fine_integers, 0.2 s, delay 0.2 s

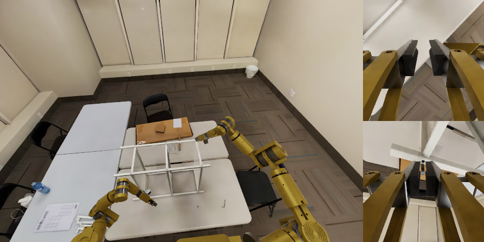R 681 -117 543, 53 21 -82, -36 93 0, 8. L 323 245 300, -4 -32 -95, -65 -71 26, 17. Camera -43 52 1480, 70 -5 -71, -9 -100 -2
68073,-11726,54314,-4726,25024,1469,773,32297,24504,29997,26431,-9946,1096,1746

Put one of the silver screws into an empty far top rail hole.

67953,-11770,53996,-4666,25067,1534,0,32450,24757,30067,26412,-9988,1084,1737
